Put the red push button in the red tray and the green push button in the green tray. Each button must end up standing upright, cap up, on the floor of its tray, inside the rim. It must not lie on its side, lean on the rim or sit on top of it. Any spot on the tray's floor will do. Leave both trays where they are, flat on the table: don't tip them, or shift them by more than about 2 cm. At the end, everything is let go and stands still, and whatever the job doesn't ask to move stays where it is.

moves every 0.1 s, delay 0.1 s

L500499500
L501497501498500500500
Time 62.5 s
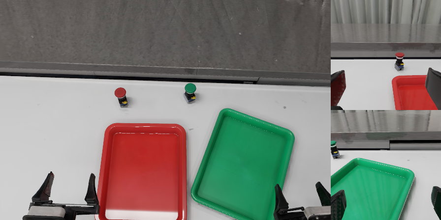C563 R577692291494525597600502505097 L438681297504508600600501496097

L501494503497500500500
L502488505495501500500
L503481508494501500500
L504476511492501499500
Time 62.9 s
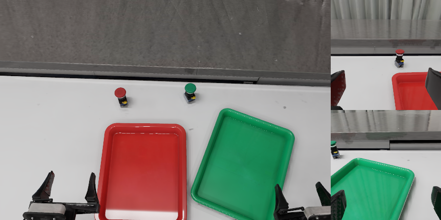C563 R577692291494525597600502505097 L438681297504513599600501496097

L505475516490501499500
L506475520489502499500
L507475525488502499500
L508476531486502499500
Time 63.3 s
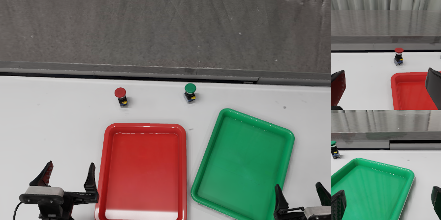C563 R577692291494525597600502505097 L439674302505525597600502495097

L510478536485502499500
L511482541485502499500
L512486546485502499500
L512491550484502499500
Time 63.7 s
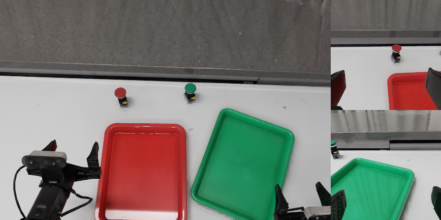C563 R577692291494525597600502505097 L442669314506543590600501493097

L513496552484502500500
L514502553485502500500
L515509554485502500500
L515512553486502500500
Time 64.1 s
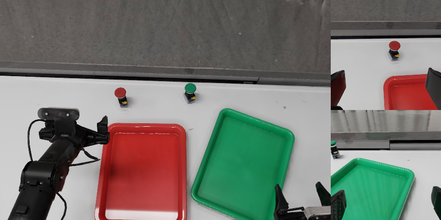C563 R577692291494525597600502505097 L446672332507561579600500491097

L514516550486501501500
L514519546487501501500
L514521542488501500500
L513521537489501500500
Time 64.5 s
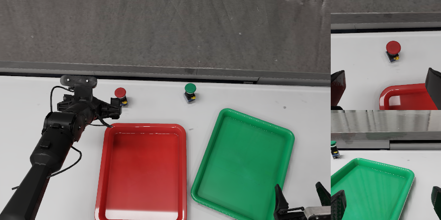C563 R577692291494525597600502505097 L450683350506575566599501490097

L512519531490501500500
L512515525492501500500
L511511520494501500500
L509504514496500499500
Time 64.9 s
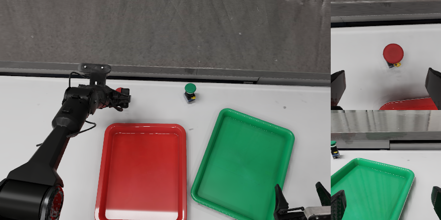C563 R577692291494525597600502505097 L453697362505584554599501489097

L508497509497500499500
L506487504
L505479499
L504474496
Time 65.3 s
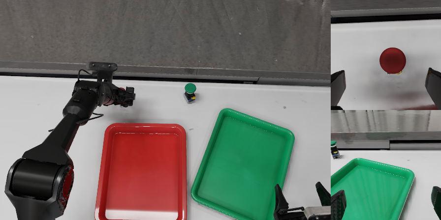C563 R577692291494525597600502505097 L455705366505587549599501488097

L503473495503500499500
L503472495503500499500
L503472495503500499500
L503474496503500499500
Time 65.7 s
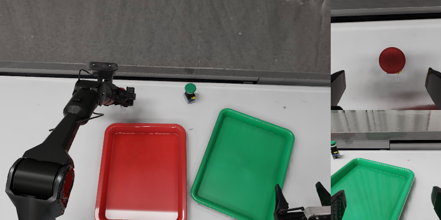C563 R577692291494525597600502505097 L455704366505587549599501489097

L502479498503500499500
L501489499
L500496500
hold
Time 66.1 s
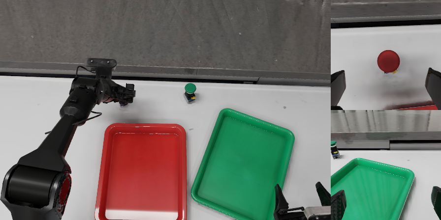C563 R577692291494525597600502505097 L456698366506586551599500489097

hold
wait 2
L504513508500500500476
L508525515500500500476
L507525514500500500487
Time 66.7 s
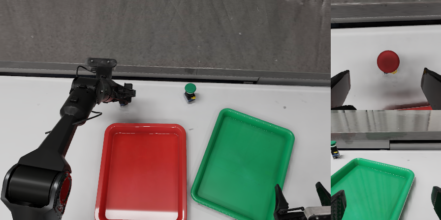C563 R577692291494525597600502505097 L456699366506586551599500489081

L505527515500500500491
L502525517501500500492
L501522518502500500490
L501520516502500500494
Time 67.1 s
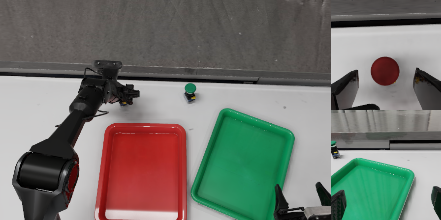C563 R577692291494525597600502505097 L458708370506587550599500489065

L501514512502500500493
L501509509502500500495
L500504506501500500466
L500501505501500500468
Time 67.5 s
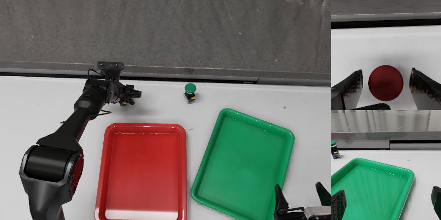C563 R577692291494525597600502505097 L458713373506587550599500489051

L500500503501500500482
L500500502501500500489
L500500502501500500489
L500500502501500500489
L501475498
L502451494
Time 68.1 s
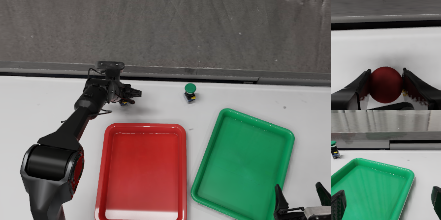C563 R577692291494525597600502505097 L459713374506586550599500489037

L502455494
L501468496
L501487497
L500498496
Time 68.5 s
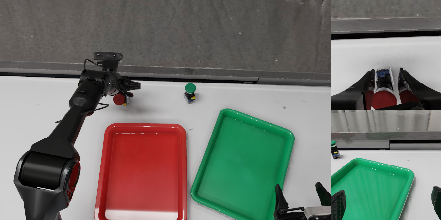C563 R577692291494525597600502505097 L459701373506585552599499489028

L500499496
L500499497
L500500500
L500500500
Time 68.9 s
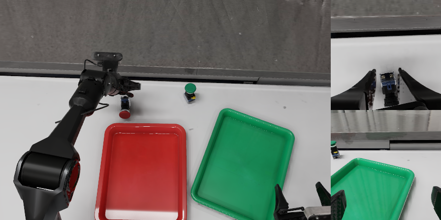C563 R577692291494525597600502505097 L459701373506586551599500489026

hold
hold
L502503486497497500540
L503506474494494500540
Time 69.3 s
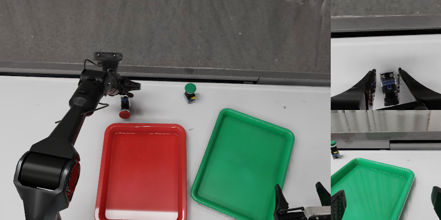C563 R577692291494525597600502505097 L459701373506586551599500489033

L503507473494494500533
L503508473493495500514
L502509476494495501505
L501509477494496501500
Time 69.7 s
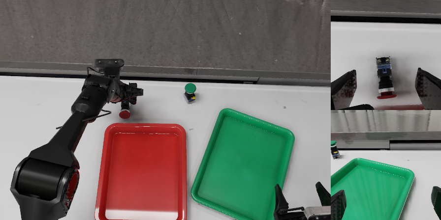C563 R577692291494525597600502505097 L461701365503588547600499495072

L500509479494496501500
L499509482495497501500
L499509484495497501500
L499509486495498501500
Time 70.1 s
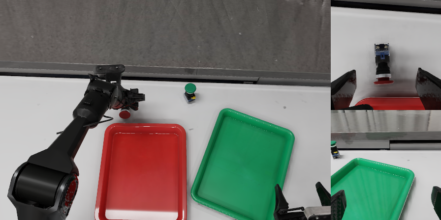C563 R577692291494525597600502505097 L461702360501590544600499499072

L499509486495498501500
L498510486495498502500
L498510486495498502500
L498509489496499502500
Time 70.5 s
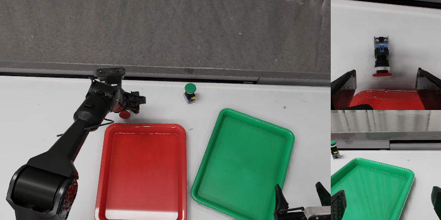C563 R577692291494525597600502505097 L462702357500591542600499502072

L497508492496499501500
L497508494497500501500
L496508494497500502500
L497508494497500502500
L497508495497500501500
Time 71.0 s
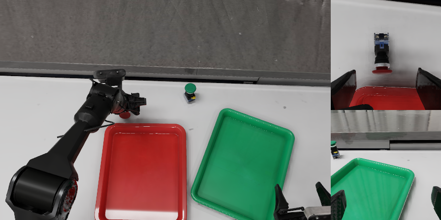C563 R577692291494525597600502505097 L462702356500591541600499503072

L497507496497500501500
L498506497
L499504498
L499504499
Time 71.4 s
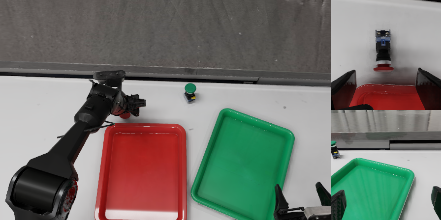C563 R577692291494525597600502505097 L461703355499592540600500503072

L500504499
L500503499
L500502500
hold
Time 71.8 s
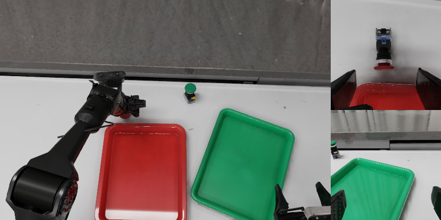C563 R577692291494525597600502505097 L461704355499592539600500503072

hold
hold
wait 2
L500514503501500500492
L500525505501499500492
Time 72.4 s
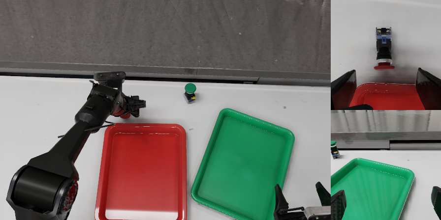C563 R577692291494525597600502505097 L461705355499592539600500503071

L500530507502499500495
L500528507502499500491
L500522507503499500491
L500517507503499499495
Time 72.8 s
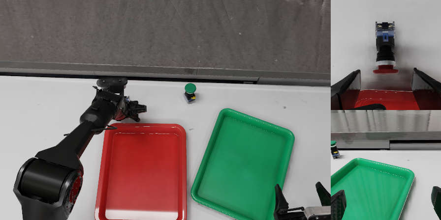C563 R577692291494525597600502505097 L461714355498593538600501503060

L500513506503499499500
L500510505
L500509505
L500508504
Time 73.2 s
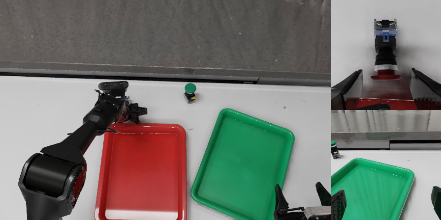C563 R577692291494525597600502505097 L461719356498592539600501503057

L500508504
L500507504
L501505504
L501502503
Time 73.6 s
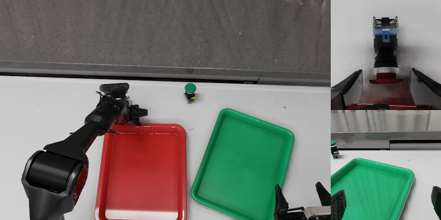C563 R577692291494525597600502505097 L461722357498592539600501503057

L500500502
L500498502
L500498502
L501498502
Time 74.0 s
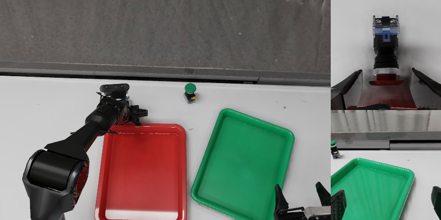C563 R577692291494525597600502505097 L461723357498592539600501503057

L500498502
L500498502
L500498501
hold
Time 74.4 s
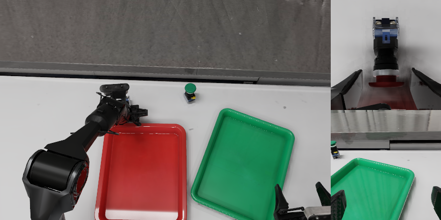C563 R577692291494525597600502505097 L461723357498592540600500504057

hold
hold
L500499500501500500469
L500499500501500500469
L500498501501500500482
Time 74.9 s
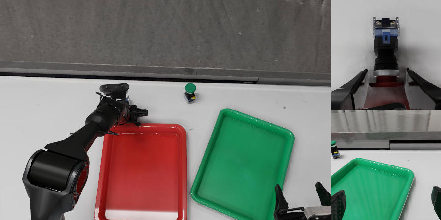C563 R577692291494525597600502505097 L461723357498592540600500504041

L500498501501500500489
L501498501500500500489
L500499501500500500489
L500475501
L500451500
L501455500
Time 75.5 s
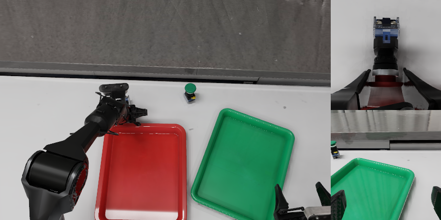C563 R577692291494525597600502505097 L461720357498591540600501504037

L502473500
L501493499
L500502498
hold
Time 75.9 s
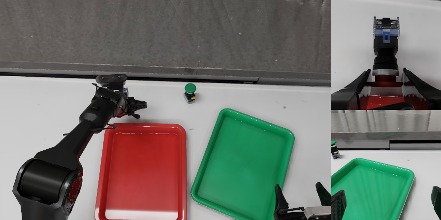C563 R577692291494525597600502505097 L461710358498591541600500504037

hold
hold
hold
hold
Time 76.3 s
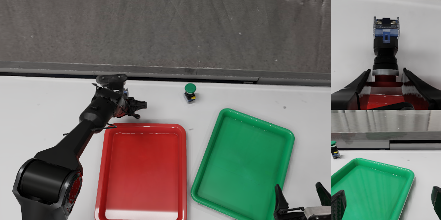C563 R577692291494525597600502505097 L461710357498591541600500504037

hold
hold
hold
hold
hold
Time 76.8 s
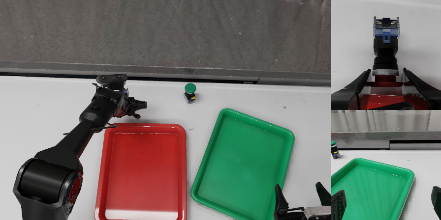C563 R577692291494525597600502505097 L461711357498591541600500504037

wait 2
L502494497500505504490
L503488494499510507490
L504488490499515511490
L505487487499519514490
L505488486499521515490
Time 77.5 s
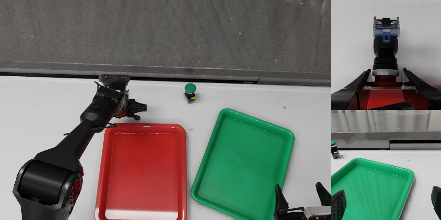C563 R577692291494525597600502505097 L462709356496592539600507494037

L504492485498521516490
L502495484498521516490
L501497483498521517490
L500498483498521517490
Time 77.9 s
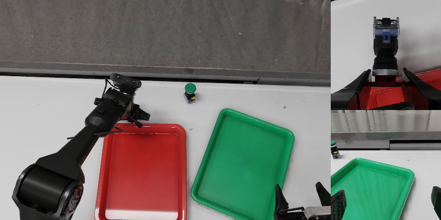C563 R577692291494525597600502505097 L464706352491591540593521471037

L499498484497521517490
L499498484497521517490
L498498484497521517490
L498498484497521518490
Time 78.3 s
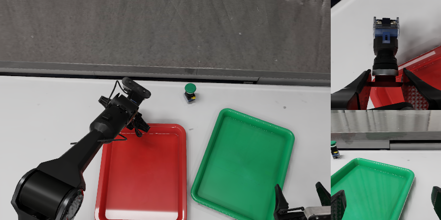C563 R577692291494525597600502505097 L465706348486590541580534451037

L497499485497521518490
L496499486497520518490
L495499486497520519490
L495499486497520519490
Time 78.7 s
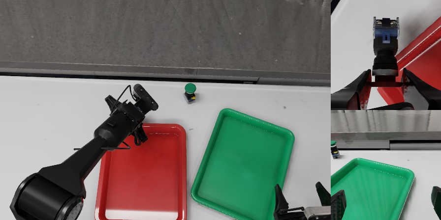C563 R577692291494525597600502505097 L465705344482589543560544434037

L494498486497520519490
L494498487497520519490
L493498487497520520490
L493498487497520520490
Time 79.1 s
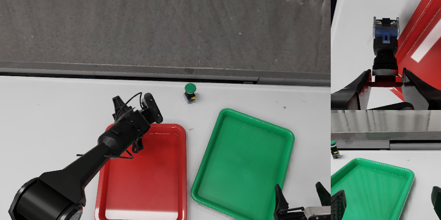C563 R577692291494525597600502505097 L466704341478586546536551422037

L493498488497519521490
R495495506493497500500 L493498488497519521490
R489489513486495500500 L492498489497519521490
R484480523483493500495 L491498489497518521490
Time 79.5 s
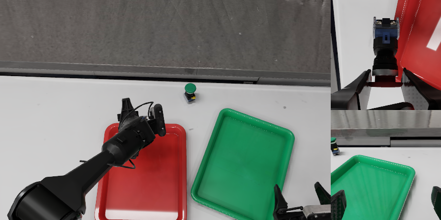C563 R576694291493531595600502507097 L467703339475583551508554416037

R481470531483493500495 L491498490497517521490
R485475527488495500500 L490498492498512517490
R484479529490496500500 L490498493498511516490
R482482532489496500500 L490498493499510516490
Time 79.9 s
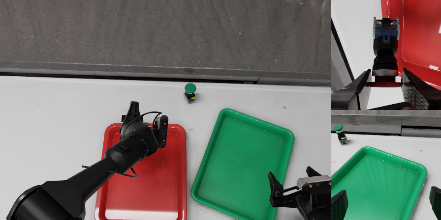C563 R571688299486548587599504513093 L468702337473580554485552416037

R479481537488495499500 L490498493499511517490
R485483527493497499500 L489498494499508514490
R485485527494497498495 L489498494499508514490
R483488530494497498495 L489498494499508515490
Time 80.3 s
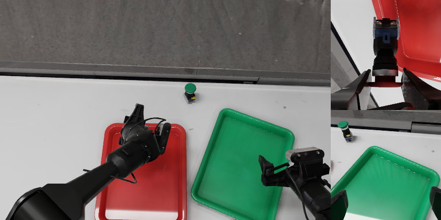C563 R566685309482559579598506517092 L469702336473577557470550418037

R479486537493497498500 L489498493499510517490
R485486528496498499500 L488498495499507515490
R484488527496498498500 L488498495499507515490
R482488529496498498500 L489497495500508516490
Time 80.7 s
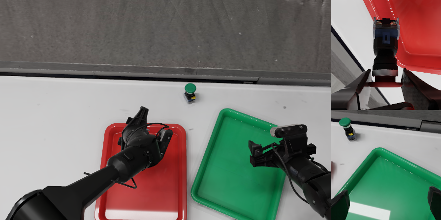C563 R560685319481567572598506520089 L469701335472575560458546422037

R478488535495498498500 L489497494500510518490
R484487526497498498500 L488497495500507515490
R484489525498498498494 L488497495500507516490
R481489527497498498494 L488497495500508517490
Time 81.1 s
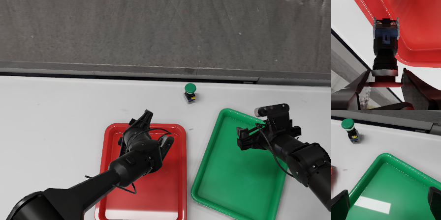C563 R554686328481572566597506522089 L470701334473573562446542427037

R477489532497498498500 L489497495500509518490
R483487523 L488497496500506516490
R483487522499499498500 L488496496501507516490
R481488524499499498500 L487496496501508517490
